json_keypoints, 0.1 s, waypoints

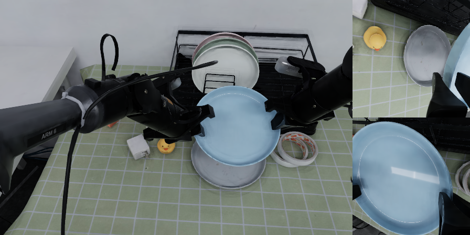R 400 -165 156, 27 37 -89, 10 -93 -35, 5. L 386 11 152, 31 -47 -82, -3 -87 49, 25. Camera 21 35 615, 66 2 -75, -1 -100 -4
{"right": {"points": [367.2, -209.2, 262.4, 398.7, -153.5, 160.1, 401.2, -177.2, 151.1]}, "left": {"points": [349.0, 68.1, 250.3, 385.7, -8.3, 162.5, 387.0, 30.5, 140.6]}}

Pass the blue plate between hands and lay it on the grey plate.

{"right": {"points": [367.8, -209.3, 262.5, 398.9, -156.1, 159.0, 401.1, -174.7, 152.1]}, "left": {"points": [351.0, 69.1, 251.2, 389.6, -6.9, 164.0, 391.2, 31.1, 142.6]}}
